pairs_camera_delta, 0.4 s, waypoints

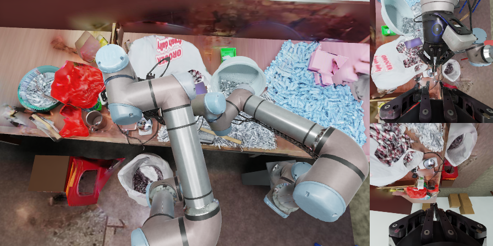R -142 -50 910, -83 6 55, -11 96 -27, 6. L -180 -77 833, 0 27 96, -10 96 -26, 29. Camera 1208, 0 -27 -96

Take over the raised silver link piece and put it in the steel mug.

R: position x=-5 y=-1 z=-4 rotation rx=+0.7 ry=-1.2 rz=-0.5 grip=-6 | L: position x=+4 y=+1 z=+1 rotation rx=+0.0 ry=+0.1 rz=+0.1 grip=+1
